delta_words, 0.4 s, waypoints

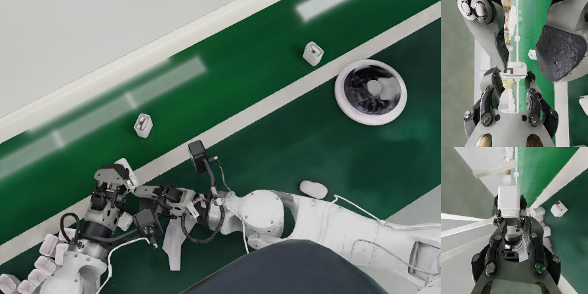R -156 890 198, -95 18 24, 13 96 -23, 35. L -201 893 239, 26 19 95, 14 96 -23, 46. Camera 1035, 0 95 32, 100 0 0

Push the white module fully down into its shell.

R left 7 down 2 away 9 ccw 1 close 1 L right 0 close 16
